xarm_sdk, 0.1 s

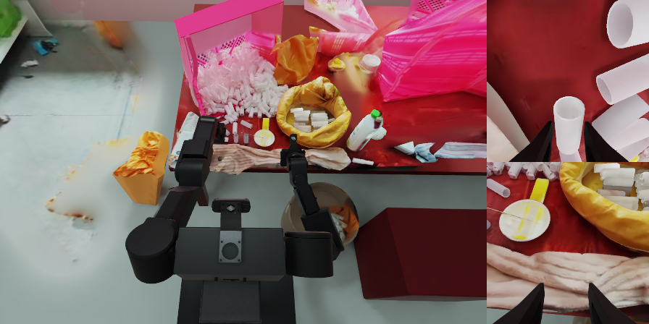R 501 -224 126, 76 6 -65, 8 -100 0, 38. L 635 82 20, 27 -25 -93, 95 -9 30, 27. Camera -144 -30 1198, 48 0 -88, 2 -100 0
right.set_servo_cartesian([501.4, -224.1, 126.2, 179.8, -49.4, 4.7])
right.set_gripper_position(320)
left.set_servo_cartesian([634.7, 81.8, 20.2, 162.3, 12.3, 80.5])
left.set_gripper_position(228)

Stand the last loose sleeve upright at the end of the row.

right.set_servo_cartesian([501.5, -224.2, 126.2, 179.8, -49.4, 4.7])
right.set_gripper_position(323)
left.set_servo_cartesian([635.2, 86.9, 21.2, 161.2, 15.9, 79.1])
left.set_gripper_position(271)
